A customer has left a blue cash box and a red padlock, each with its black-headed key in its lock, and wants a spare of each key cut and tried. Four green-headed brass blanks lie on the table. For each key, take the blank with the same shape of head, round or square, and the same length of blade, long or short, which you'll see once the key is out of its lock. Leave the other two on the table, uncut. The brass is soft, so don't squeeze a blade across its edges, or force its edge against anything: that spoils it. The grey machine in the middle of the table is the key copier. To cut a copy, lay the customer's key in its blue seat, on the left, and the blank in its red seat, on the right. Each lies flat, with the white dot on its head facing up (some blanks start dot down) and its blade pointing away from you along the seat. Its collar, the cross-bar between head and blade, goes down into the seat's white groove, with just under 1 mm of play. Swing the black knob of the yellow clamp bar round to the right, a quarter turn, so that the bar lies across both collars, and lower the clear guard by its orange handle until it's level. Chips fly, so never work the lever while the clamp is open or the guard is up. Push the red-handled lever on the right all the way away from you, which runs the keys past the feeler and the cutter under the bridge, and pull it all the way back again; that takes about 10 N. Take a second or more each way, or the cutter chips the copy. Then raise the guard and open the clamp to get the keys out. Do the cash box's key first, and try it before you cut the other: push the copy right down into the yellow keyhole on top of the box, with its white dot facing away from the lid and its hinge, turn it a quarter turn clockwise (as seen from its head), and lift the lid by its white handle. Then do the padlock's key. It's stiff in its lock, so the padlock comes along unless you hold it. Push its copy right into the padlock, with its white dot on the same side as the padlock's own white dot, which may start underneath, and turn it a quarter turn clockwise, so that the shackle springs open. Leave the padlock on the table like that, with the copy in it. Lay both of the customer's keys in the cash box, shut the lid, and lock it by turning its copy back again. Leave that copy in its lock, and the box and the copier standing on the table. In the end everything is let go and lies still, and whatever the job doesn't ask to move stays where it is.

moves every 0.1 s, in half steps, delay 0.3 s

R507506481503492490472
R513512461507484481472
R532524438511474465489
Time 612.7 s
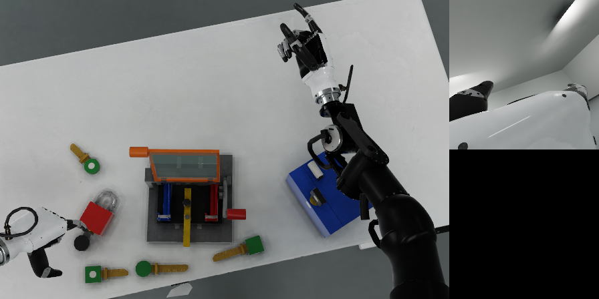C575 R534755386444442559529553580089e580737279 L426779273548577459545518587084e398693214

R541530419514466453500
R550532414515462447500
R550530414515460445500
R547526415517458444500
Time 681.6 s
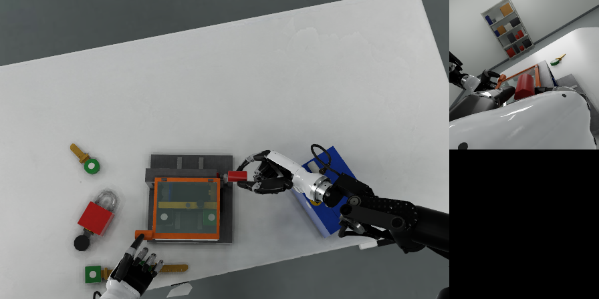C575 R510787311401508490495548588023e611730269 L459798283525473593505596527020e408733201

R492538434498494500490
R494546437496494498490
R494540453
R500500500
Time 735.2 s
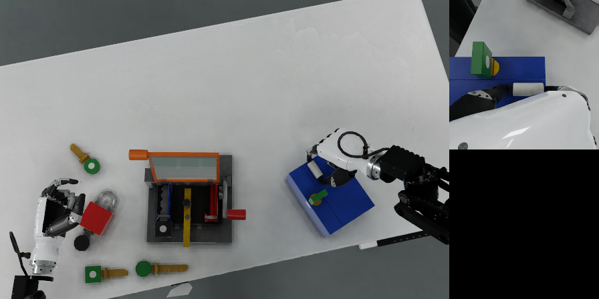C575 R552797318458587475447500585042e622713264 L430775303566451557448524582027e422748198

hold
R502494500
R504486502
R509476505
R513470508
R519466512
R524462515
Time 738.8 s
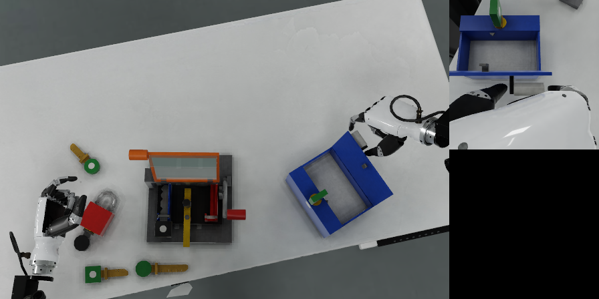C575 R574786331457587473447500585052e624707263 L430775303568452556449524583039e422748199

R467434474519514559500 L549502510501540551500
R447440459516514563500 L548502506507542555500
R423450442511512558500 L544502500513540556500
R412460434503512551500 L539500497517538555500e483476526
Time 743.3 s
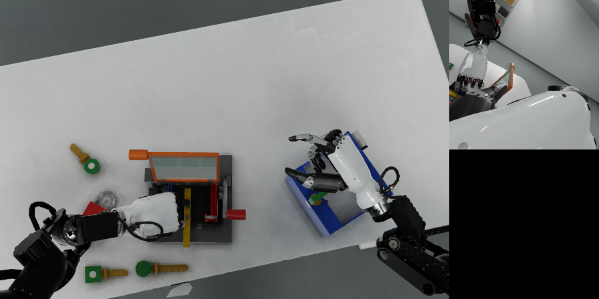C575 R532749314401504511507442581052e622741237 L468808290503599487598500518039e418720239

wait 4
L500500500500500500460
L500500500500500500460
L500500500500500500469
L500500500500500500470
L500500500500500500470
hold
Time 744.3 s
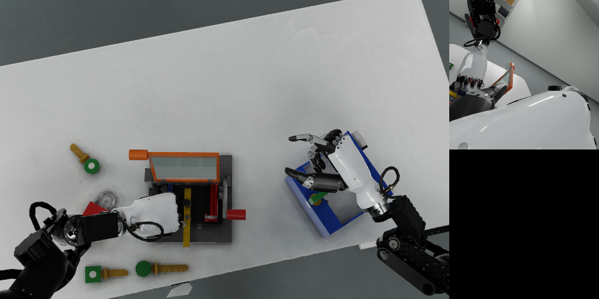C575 R532749314401504511507442581052e622741237 L468808290503599487598500518036e417720239

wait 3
R491500491501502506500 L501478494
R480500483504504513500 L499458490
R460500481506504517500 L505422474499500496490
R447498485504502515500e441564474 L507400465497496494490e454412480
R448494493503500510500e445554477 L526384485494486481490e466418485
R463496503499504506500 L547376512494480471490
R479498503 L558384518491478462490
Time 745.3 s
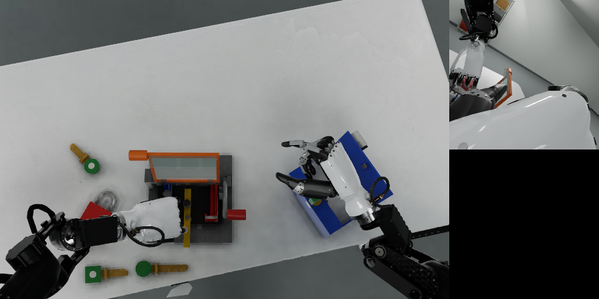C575 R527749311401496513513440579052e617747236 L470799285505599484598498518036e413714237

R492494501 L560394516489478460490
Re481516477 L564396520492478457490
Re476520471 L566396523494476453490
L564406533491474446490
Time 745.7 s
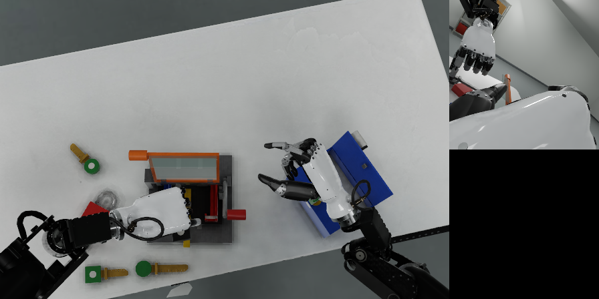C575 R521749311401493514515440578052e610753233 L481774285531593480592477532036e408704234

L563412541489472442490
L561442558484468439490
Re484512482 L560466568478468439490
Re481514479 L551502573476470449490
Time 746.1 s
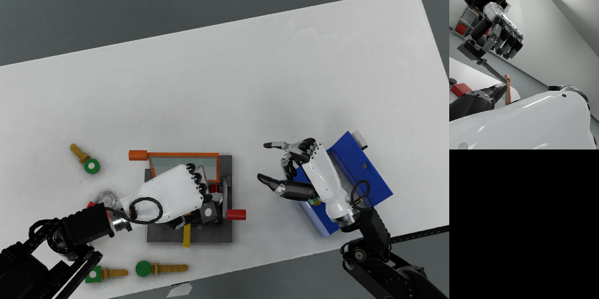C575 R520749311401493514516440578052e607756230 L497750294570570486565445552036e409709233

L547522573477474457490
L535528557482480467490
L529522540487486476490
L516510520494494487490
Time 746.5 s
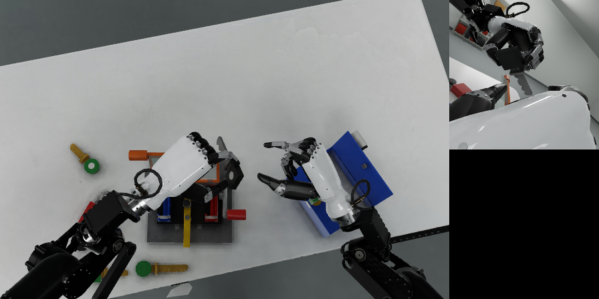C575 R520748311401493514516440578052e606757229 L505746308592540495531436570036e415720237

L507502505
hold
hold
hold
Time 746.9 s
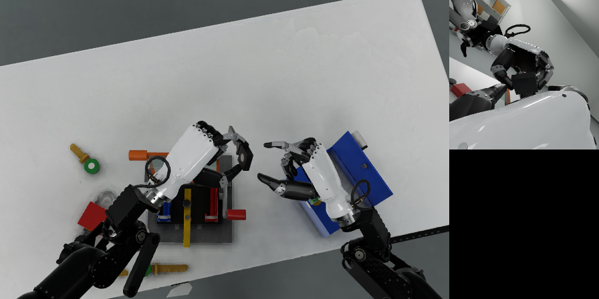C575 R520748311401493514516440578052e606757228 L509750315596527501517438576036e424729239

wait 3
R490500501
R477500503498500498500
R471498504
R471494502500500498500
R475496503e476512497
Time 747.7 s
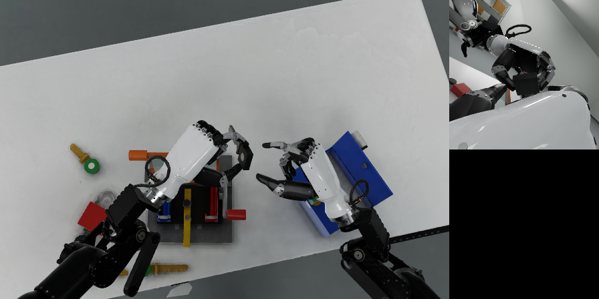C575 R519749311401494514515440578052e605757228 L509750315597526501516438577036e424729239

R481496504500502498500e477512493
R492498503
hold
hold
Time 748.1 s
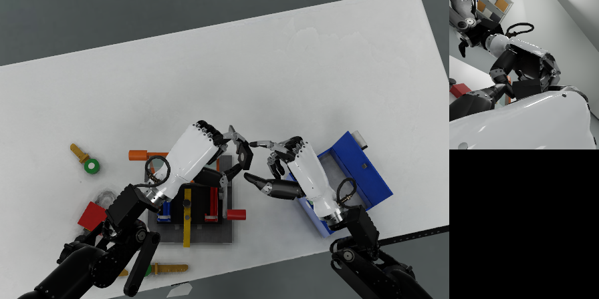C575 R514748311401496514514439578053e602759229 L509750315597526501516438577036e424729239

hold
R500502502500500500460
R500502500500500500460
R500500500500500500467
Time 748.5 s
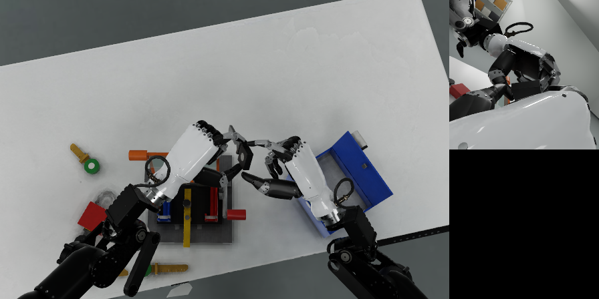C575 R513748312401496515514440578053e600760229 L509750315597526501516438577036e424729239

R500500500500500500469
R500500500500500500469
R500500500500500500469
hold
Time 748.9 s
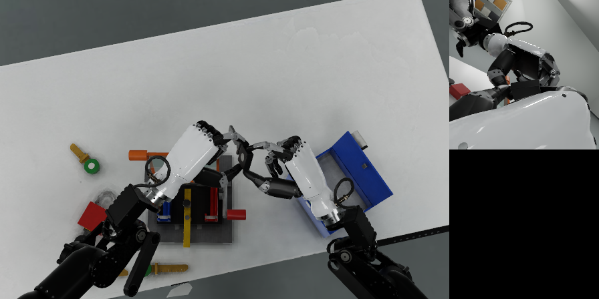C575 R513748312401496515515440578036e600760229 L509750315596526501517438577036e424729239

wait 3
L500500500500500500526
L500500500500500500526
L500500500500500500519
L500502498498500502505
hold
hold
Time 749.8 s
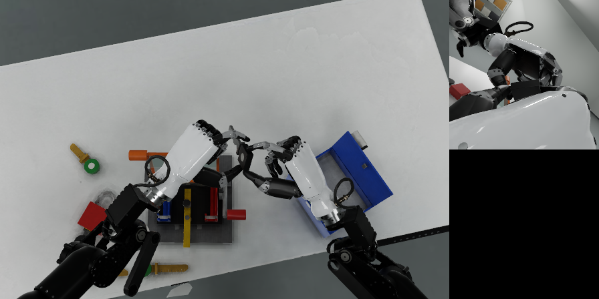C575 R513748312401496515514440578036e600760229 L509750315597526501516438576050e424729239

hold
L480496497
L458488497
L436472500
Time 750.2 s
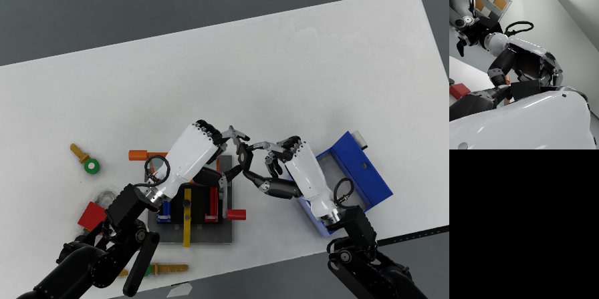C575 R513748312401496515514440578036e600760229 L509750315596526501516438577050e423729239

L426462498498498498500
R512508498505494491490 L438464498496498498500e462482469
R527516495508490483490 L454470498e471488474
R551526495515482466490 L476490497
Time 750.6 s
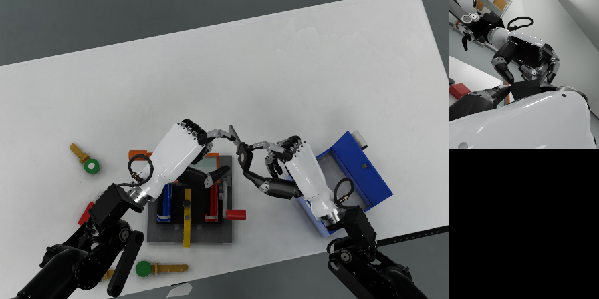C575 R513748312401496515514440578036e601759229 L501746314597526500516438577050e418726236

R564534488520474454490 L490500499
R574538491525472447490
R574540491526470443490
R576538492526470441490
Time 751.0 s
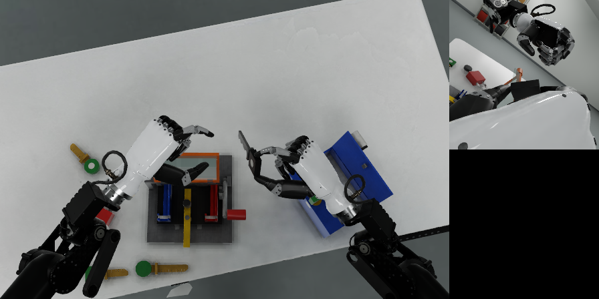C575 R519752310401512504495433574036e609754232 L493741314597525500516439578050e413723233

R575536494526470441490
R571536493526470441490e547404544
R569534493526470443490e543378554
R574532491528468441490
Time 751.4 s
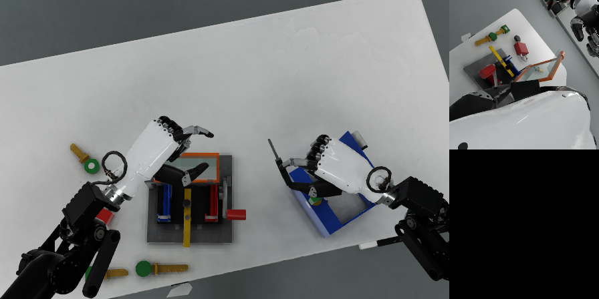C575 R534761306414550489453432556036e623738239 L493741314597525500516439578050e413724232

R575528496528468441490
R575526500528468441490
R573524499530468443490
R571524499529468445490 Le501510494
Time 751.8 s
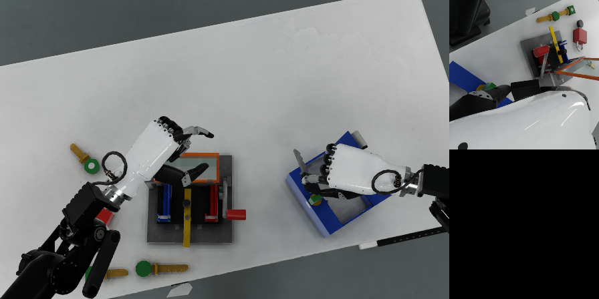C575 R547770303446582483418452531036e630717248 L493741314597525500516439578050e413724232

R571532493527468445490 Le501512492
R553546493522476458490 L504504499
R537558495514484474490
R517558492504492488490
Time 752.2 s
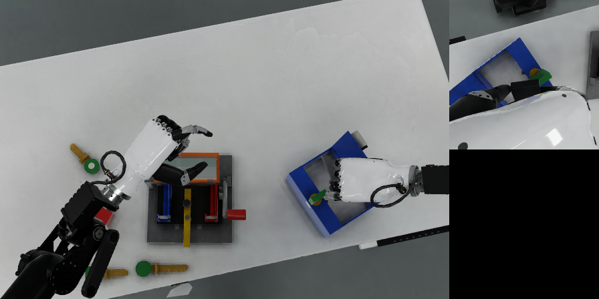C575 R563778301488599493401488503036e630702253 L493741314597525501515439578050e413724232

R501546496
R496526498e492498515
R496508498e495490509
R497492508
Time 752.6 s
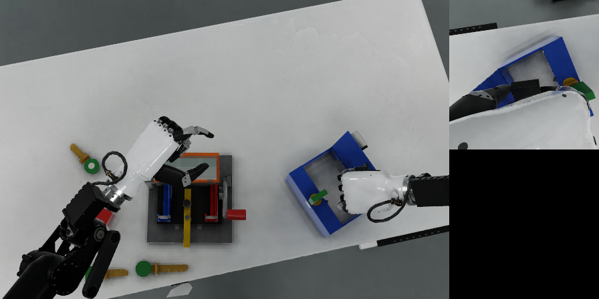C575 R570790300506600502400506492036e630702254 L493741314597525500515439578050e414725232

R497496506
hold
hold
R494508503497506506490
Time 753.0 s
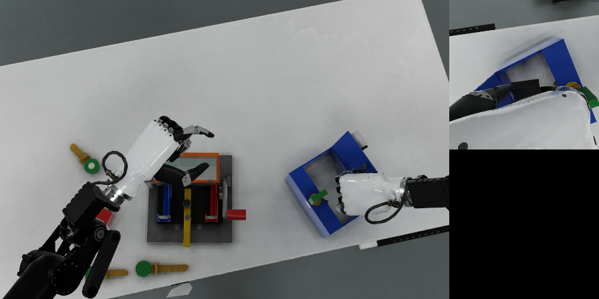C575 R570791300506600501400506492036e629702255 L493741314597525500515439578050e414725232

R489518507494510513490
R491530505494510513490
R494534503495508509490
R496534499495504505490e487508521
R498530498e487502521
